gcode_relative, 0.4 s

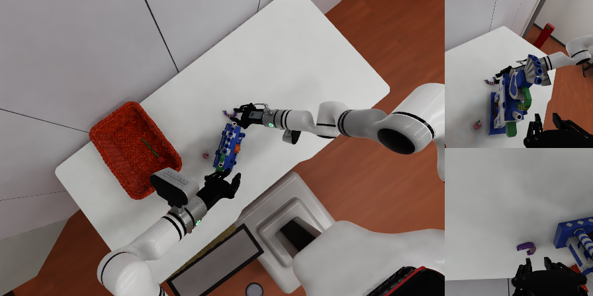R 504 -75 50, 60 39 -69, -47 88 9, 29. L 352 72 232, 2 -75 -66, -79 -41 45, 27. Camera 381 80 825, 8 -6 -100, -61 -79 0

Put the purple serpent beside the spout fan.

T1 G91 G1 X1.8 Y0.4 Z-8.3 A-4.8 B-1.7 C3.2 S29.2
T2 G91 G1 X0.0 Y0.0 Z0.0 A0.0 B0.0 C0.0 S28.1
